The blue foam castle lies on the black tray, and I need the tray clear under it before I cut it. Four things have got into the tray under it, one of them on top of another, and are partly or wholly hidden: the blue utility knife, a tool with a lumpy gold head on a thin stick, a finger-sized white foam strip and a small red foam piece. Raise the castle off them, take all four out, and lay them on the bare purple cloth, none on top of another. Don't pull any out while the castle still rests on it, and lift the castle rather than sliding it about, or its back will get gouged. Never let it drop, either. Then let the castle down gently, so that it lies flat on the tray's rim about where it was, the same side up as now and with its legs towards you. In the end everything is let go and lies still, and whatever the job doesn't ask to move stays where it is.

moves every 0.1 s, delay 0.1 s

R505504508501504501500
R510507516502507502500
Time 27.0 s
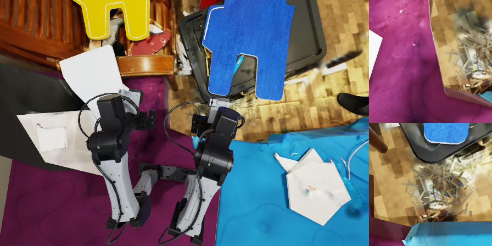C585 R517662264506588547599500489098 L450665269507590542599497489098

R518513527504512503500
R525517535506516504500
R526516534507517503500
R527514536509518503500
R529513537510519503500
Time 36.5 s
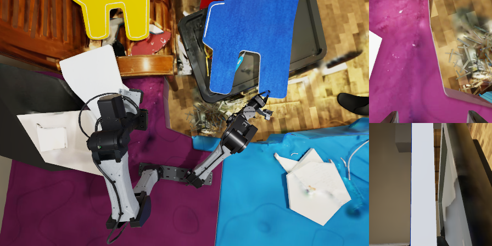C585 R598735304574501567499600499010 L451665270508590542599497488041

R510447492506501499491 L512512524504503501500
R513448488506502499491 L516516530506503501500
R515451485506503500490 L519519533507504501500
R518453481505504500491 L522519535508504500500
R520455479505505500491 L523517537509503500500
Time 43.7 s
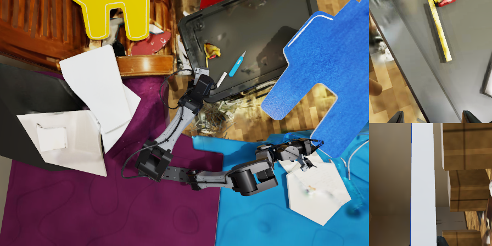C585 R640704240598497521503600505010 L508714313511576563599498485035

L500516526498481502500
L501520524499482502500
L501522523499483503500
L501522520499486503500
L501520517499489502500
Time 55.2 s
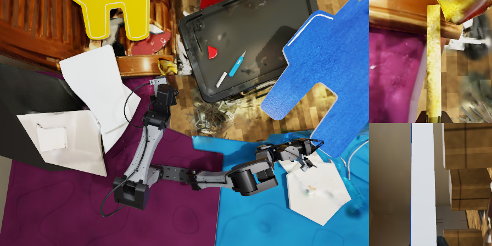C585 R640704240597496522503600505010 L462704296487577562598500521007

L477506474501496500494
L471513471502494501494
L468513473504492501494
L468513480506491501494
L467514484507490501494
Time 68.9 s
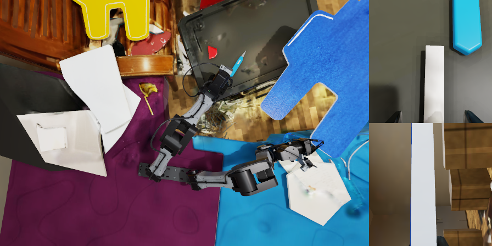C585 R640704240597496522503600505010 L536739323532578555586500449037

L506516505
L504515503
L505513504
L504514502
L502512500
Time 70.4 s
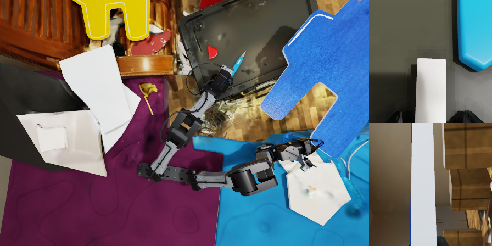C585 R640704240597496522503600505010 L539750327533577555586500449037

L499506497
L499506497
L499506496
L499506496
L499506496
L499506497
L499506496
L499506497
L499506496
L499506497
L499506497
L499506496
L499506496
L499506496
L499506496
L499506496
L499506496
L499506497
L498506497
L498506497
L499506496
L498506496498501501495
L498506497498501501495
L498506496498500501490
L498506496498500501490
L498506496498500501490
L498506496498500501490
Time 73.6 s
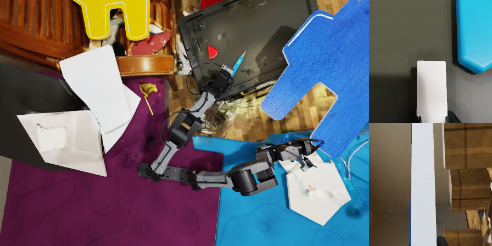C585 R640704240597496522503600505010 L539750327533577555586500449015

L500495498500500500505
L501485501501500498500
L504464504504500496500
L506442508508500494500
L501422511510499492500
L501423512511499492500
L502429514511499492500
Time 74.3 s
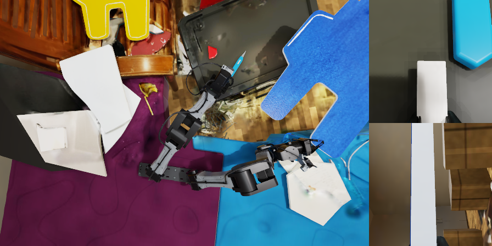C585 R640704240597496522503600505010 L539747326534577555585500448015

L497424516512498492500
L482431514510495493500
L469430513510493494500
L472435515510493494500
L473439516510493494500
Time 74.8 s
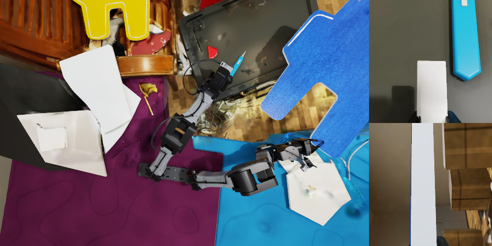C585 R640704240597496522503600505010 L536734327535573559586499450015

L470447512508493495500
L461453507507492497500
L460452508507491496500
L457450509508490496500
L456450507508490496500
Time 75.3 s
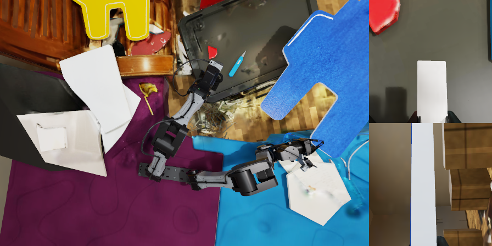C585 R640704240597496522503600505010 L521730326529574560590499457015

L460453505508491497500
L459454504508491497500
L457455502508490497500
L460458501508491497500
L459458500508490497500
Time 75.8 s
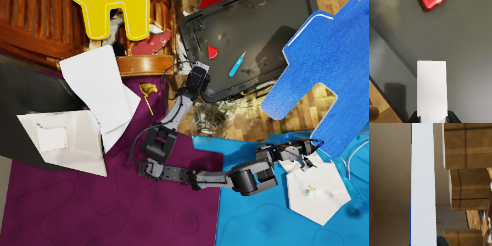C585 R640704240597496522503600505010 L507727323524576561593499465015

L458459498508490497500
L462461498508490497500
L460461496508490497500
L459463495508490498500
L463465495508490498500
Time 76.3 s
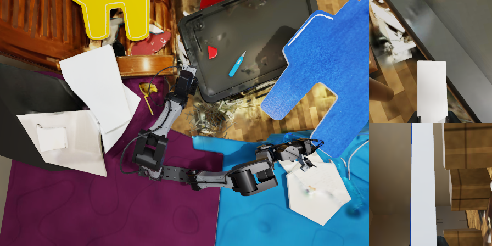C585 R640704240597496522503600505010 L492726318518577561596499473015

L462466493508490498500
L461468490508490499500
L463469491508490499500
L463470491508490499500
L462472489508489499500
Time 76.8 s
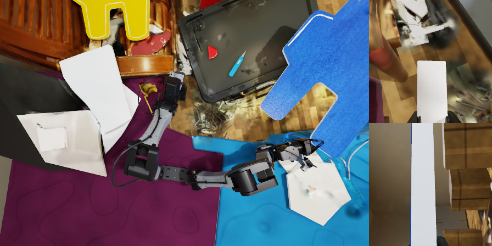C585 R640704240597496522503600505010 L479725310512579560598499482015

L465474489508490500500
L465475487508489500500
L464476486508489500500
L467476488508490500500
L466478487508489500500
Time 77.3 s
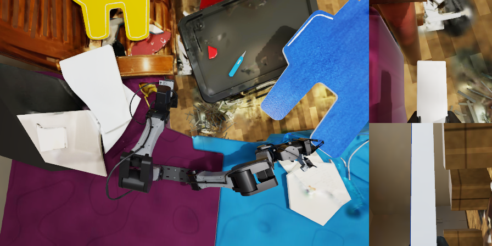C585 R640704240597496522503600505010 L467726300506581559600499492015

L466481485508489501500
L470483486508490501500
L470487486508490501500
L472490488509490501500
L475489492509491501500
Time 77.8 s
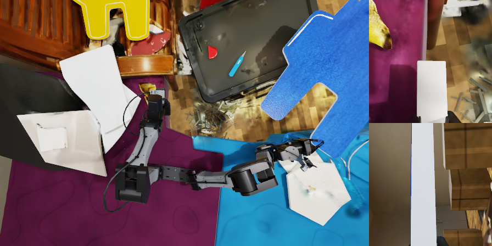C585 R640704240597496522503600505010 L458729290500583556600499501015

L480492499510492501500
L485493507511494501500
L487495508511494501500
L487496509510494502500
L489493510510495502500
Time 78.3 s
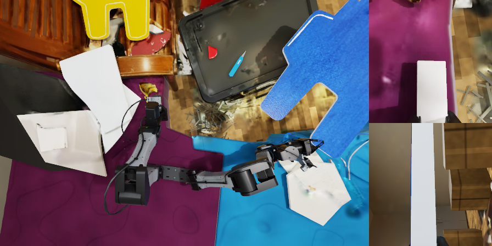C585 R640704240597496522503600505010 L453735284498583556600499506015

L490492511510495502500
L490491512510496501500
L490493512509496501500
L491495510507496501500
L492498507506496501500
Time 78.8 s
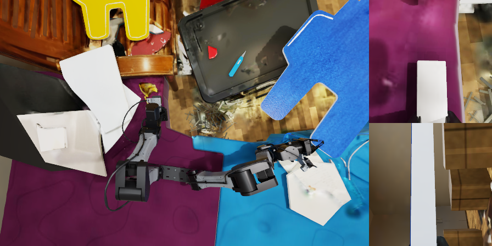C585 R640704240597496522503600505010 L453737285497580560600499507015

L492500504504496501500
L492500501503496501500
L492499499502496502500
L492499498501497502500
L492499497501497502500
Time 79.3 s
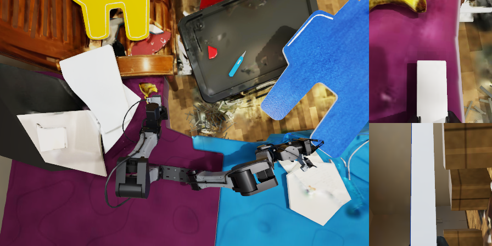C585 R640704240597496522503600505010 L453738287497578563600498507015

L492499497500497501500
L492499497500497501500
L492499497500497501500
L492499497500497502500
L492499497500497502500
L492499497500497501500
L492499497500497501500
L492499497500497501500
L492499497500497502500
L492499497500497502500
L493499497500497502500
L493499497500497502500
L493499497500497501500
L493499497500497501500
L493499497500497502500
L493499497500497502500
L493499497500497501500
L493499497500497501500
L493499497500497502500
L493499497500497502500
L493499497500497501500
L493499497500497501500
L493499497500497501518
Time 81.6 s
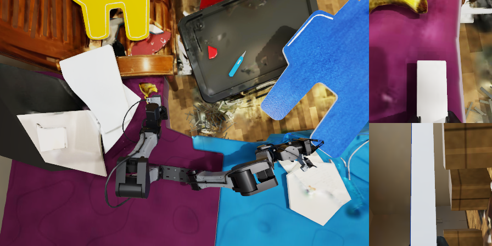C585 R640704240597496522503600505010 L453738287497578563600498507015

L493499497500497501518
L493499497500497502512
L494499497500497502500
L495499497499497502500
L495500497
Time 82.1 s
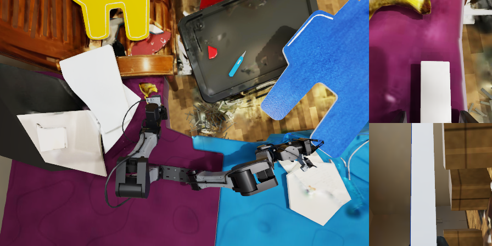C585 R640704240597496522503600505010 L452738287496577563600498508032

L495492498
L496485499
L496470500
L498454505501499501500
L505442518505501500500
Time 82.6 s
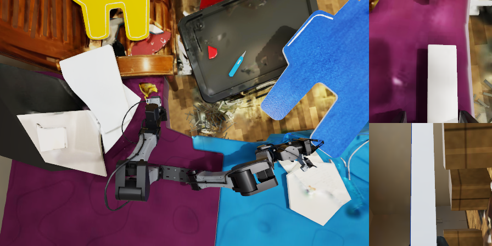C585 R640704240597496522503600505010 L451735284495581558600500509032

L511439527507503500500
L520451531506506500500
L526461533505507500500
L523471527505506500500
L524478530505506500500
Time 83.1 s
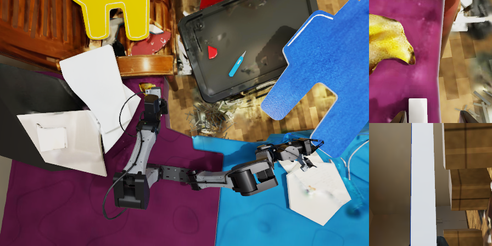C585 R640704240597496522503600505010 L456721293498579562600500504032

L527479532506507500500
L527478535507507500500
L530475538509507499500
L532474539510508499500
L531475536509507499500
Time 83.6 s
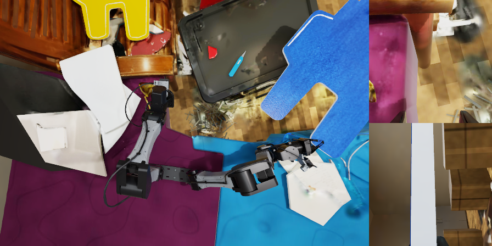C585 R640704240597496522503600505010 L466720303503579561600500496032

L535475536510508499500
L538475537510508499500
L536476534510508499500
L538477534510508498500
L539477534510508498500
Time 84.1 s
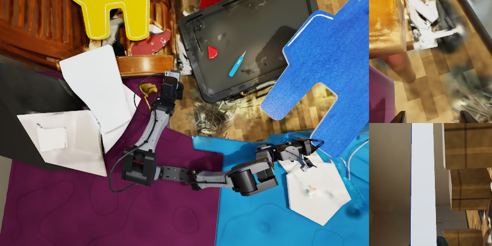C585 R640704240597496522503600505010 L477720311508578562599499487032

L538477534510508498500
L542477533511508498500
L544478531511509498500
L543478530511508497500
L545478530511509497500
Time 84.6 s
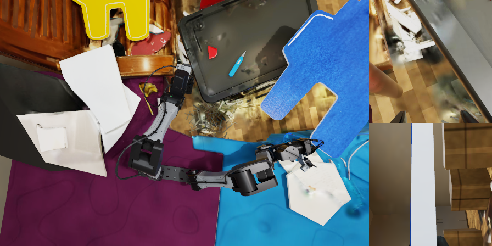C585 R640704240597496522503600505010 L491721320515576563597499478032

L547478529511509497500
L545478528511508497500
L548480525511509497500
L550481524511509496500
L547481524511508496500
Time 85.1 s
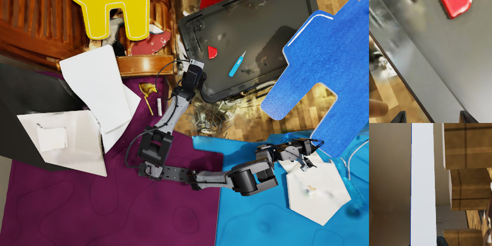C585 R640704240597496522503600505010 L504722325520575563595500470032

L550481522511509496500
L552481521511509496500
L550481520511509495500
L552483517510509495500
L552485515510509495500
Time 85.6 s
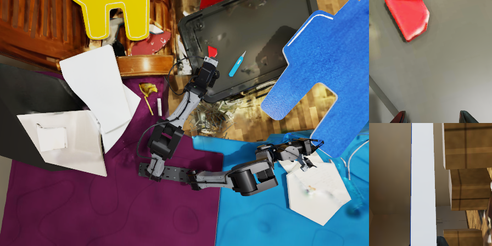C585 R640704240597496522503600505010 L519725329527573563592500461032

L550484515510508495500
L551486513510508495500
L553487513510508495500
L547486513510507495500
L548489512510508495500
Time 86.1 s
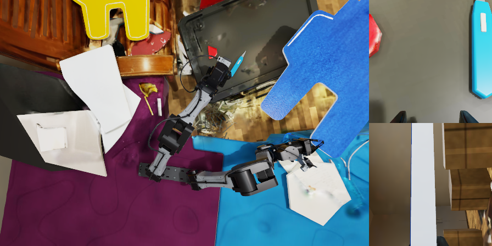C585 R640704240597496522503600505010 L537730331533571562588500453032

L546491511509507495500
L541489512509506494500
L535491513509505495500
L529491514508504495500
L527489517509503495500
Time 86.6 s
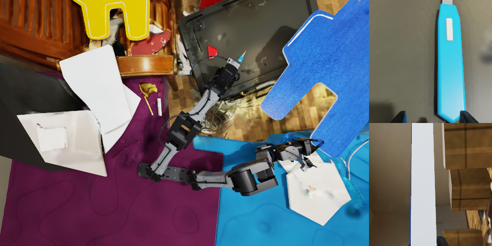C585 R640704240597496522503600505010 L547736332537570561586500449032

L525488515508503495500
L522484511508503495500
L520483510508503495500
L519482510508503495500
L519484512508503495500
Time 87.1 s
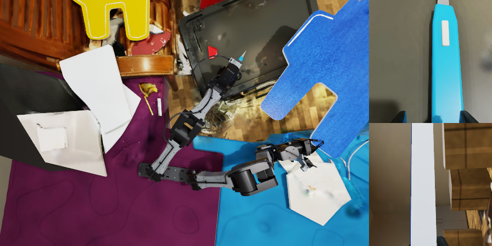C585 R640704240597496522503600505010 L549740334537569562586500448032

L519485512508503495500
L519485512508503495500
L519484512508503495500
L518480512508503495500
L517478510508502495500
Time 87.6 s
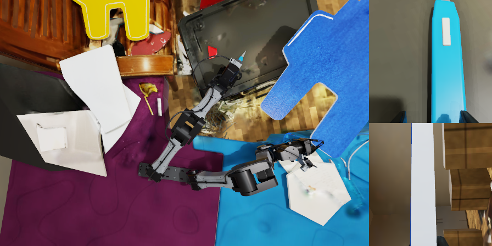C585 R640704240597496522503600505010 L550743336537569562586500448032

L516476509508502495500
L516476509508502495500
L516477508507503495500
L516477508507503495500
L516477508507503495500
L516477508507502495500
L516477508507502495500
L515478508507502495500
L515478508507502495500
L515479508507502495500
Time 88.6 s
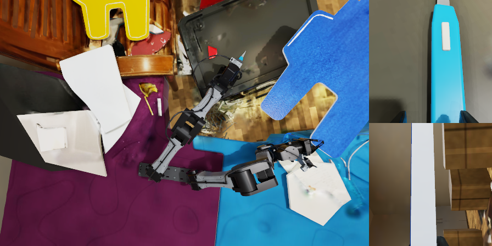C585 R640704240597496522503600505010 L550743336538569562585500448032

L515479508507502495500
L515478508507502495500
L515478508507502495500
L515478508507502495500
L515479508507502495500
L515479508507502495500
L514481506507502496500
L512484505506502496500
L511485505505502497500
L510485504505502497500
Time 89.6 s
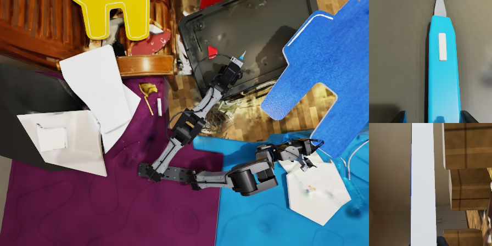C585 R640704240597496522503600505010 L551741337539567563585500448032

L510486504505502497500
L510486504505502497500
L510486504505502497500
L512491507505502497516
L515496510504502497516
L518505513504502498509
L518512513503502498500
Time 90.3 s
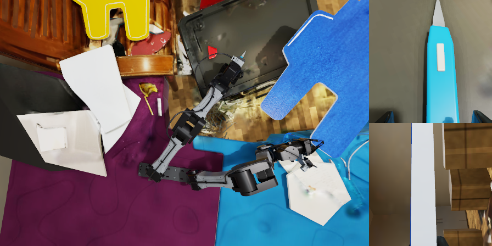C585 R640704240597496522503600505010 L554741340540564565585500448048

L514515508
L510516504
L508512502
L508507502
L507503501
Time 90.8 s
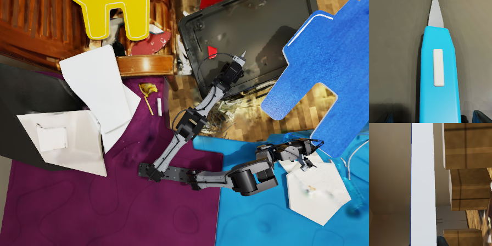C585 R640704240597496522503600505010 L557748343541564565585500447048

L507502501
L506503500
L506504500
L505507500
L505507499
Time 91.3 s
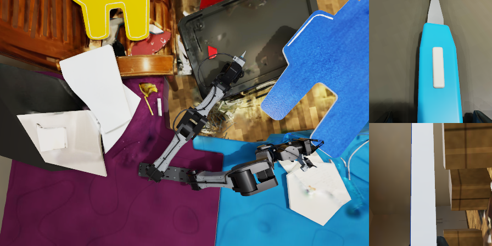C585 R640704240597496522503600505010 L557750343541563566585500447048

L505507499
L504507497
L504507497
L503507497
L503507497
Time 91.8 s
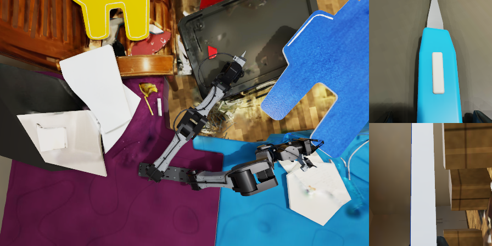C585 R640704240597496522503600505010 L558750344541562566585500447048

L503507497
L503507497
L503507497
L503507496
L503507496
L503507496
L503507496
L503507496
L503507496
L502507496
L502507496
L501507496
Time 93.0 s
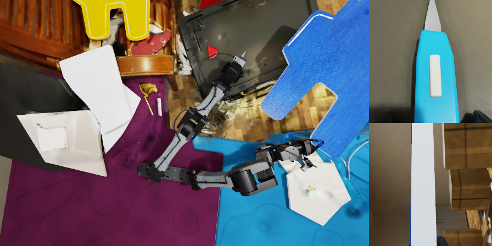C585 R640704240597496522503600505010 L558750344542561567585500447048

L500507496
L500507496
L500507496
L500507496
L500507496
L500507496
L500507496
L500507496
L500507496498500501460
L500507496498500501460
L499507496497500502472
L499507496497500502479
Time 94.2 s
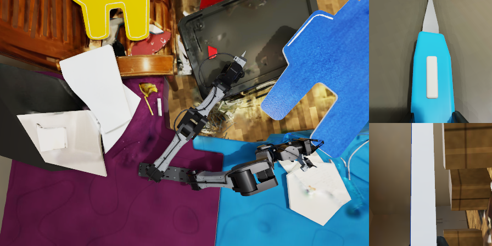C585 R640704240597496522503600505010 L559750344542561567585500447022

L499507496497500502479
L498507496497500502479
L500496497498500500490
L501485499500500499490
L503463502503500497490
L505441506506500495490
L504420509508500493490
L503420509508500493490
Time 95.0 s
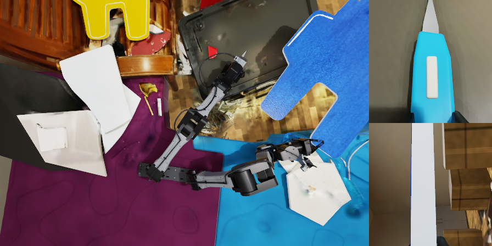C585 R640704240597496522503600505010 L559750344542562566584500446022

L503423511509500493490
L501410514511499491490
L499423513510499492490
L483415518510498493490
L484423516509498494490
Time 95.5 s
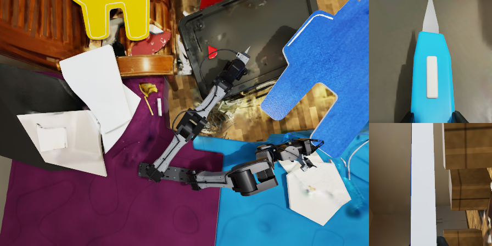C585 R640704240597496522503600505010 L560738345545558568584499445022

L486431516509498494490
L475423521510497494490
L480432516509498495490
L471431518509497495490
L478433516509498495490
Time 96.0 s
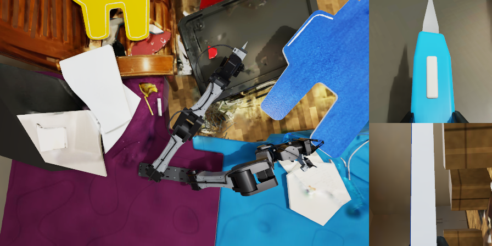C585 R640704240597496522503600505010 L554732348544557569585499447022

L471435517509497495490
L465435518509497496490
L470438515509498496490
L465435517510497496490
L462434516510497496490
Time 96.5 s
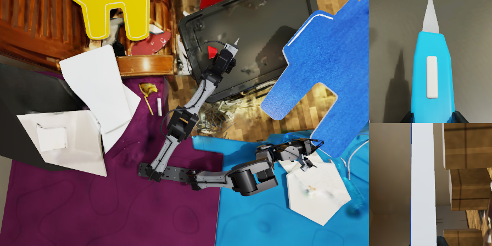C585 R640704240597496522503600505010 L542728351540559570587500450022

L458433515509498496490
L469434515510498495490
L480437513511499495490
L477440509510499496490
L469443506509499497490
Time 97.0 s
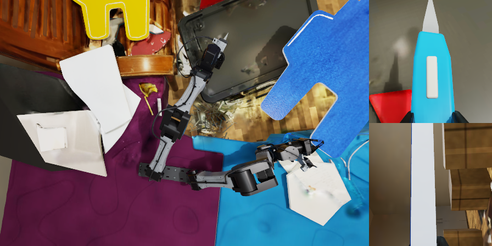C585 R640704240597496522503600505010 L530724354538560571588500453022

L459440507509498497490
L465436512511497496490
L476437513512498495490
L476439509512498496490
L470442503510499497490
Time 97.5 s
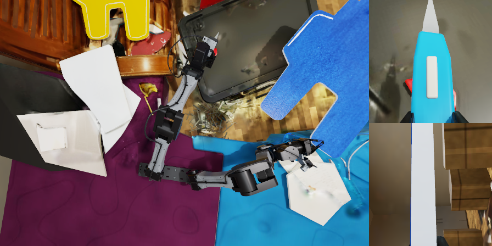C585 R640704240597496522503600505010 L519722355535561571589500455022

L460441502510498497490
L466438507511498497490
L461438508512497497490
L462440504511498497490
L458444499510498498490
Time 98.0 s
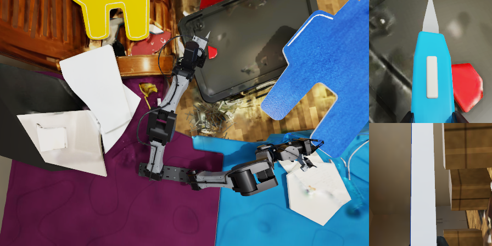C585 R640704240597496522503600505010 L505720353533563571590500457022

L456443497510498498490
L452442496511497498490
L454443496511497498490
L456444494511498498490
L457446492511498498490
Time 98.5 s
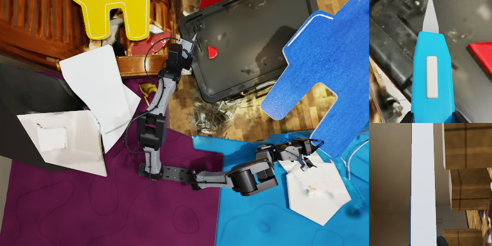C585 R640704240597496522503600505010 L488716350530564571592500461022

L460448490511498499490
L459449488511498499490
L459450487511498499490
L462451487511498499490
L461453485511498499490
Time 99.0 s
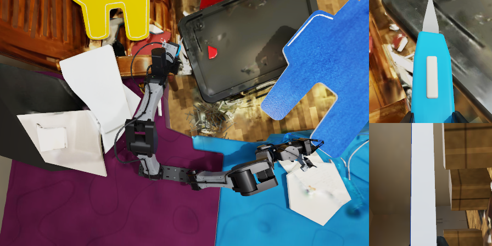C585 R640704240597496522503600505010 L472714343527565571594499465022

L462454483511498500490
L466456483511499500490
L465457481511498500490
L465458479511498500490
L469460479511499500490
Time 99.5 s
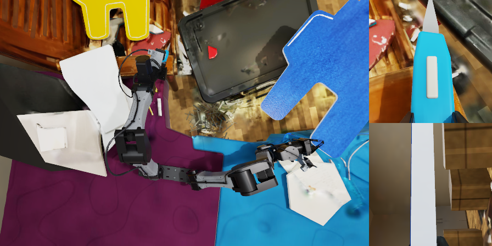C585 R640704240597496522503600505010 L458712334524566571595499469022

L468461478511498501490
L469462476511498501490
L473464478511499501490
L473465476511499501490
L472467474511498501490
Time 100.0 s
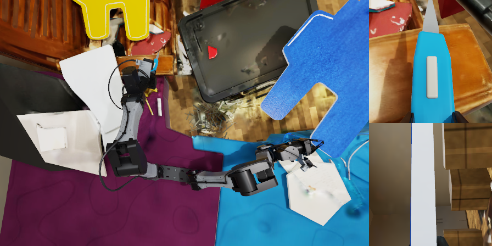C585 R640704240597496522503600505010 L448711324521566572596498473022

L477469476510499501490
L477470474510498502490
L477471472510498502490
L481474474510499502490
L480475472510498502490
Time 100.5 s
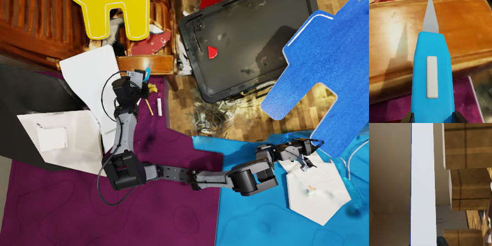C585 R640704240597496522503600505010 L438712311518566573598498478022

L481477470510498502490
L485477474510499502490
L485478473510499502490
L486480471510499502490
L488481475509499502490
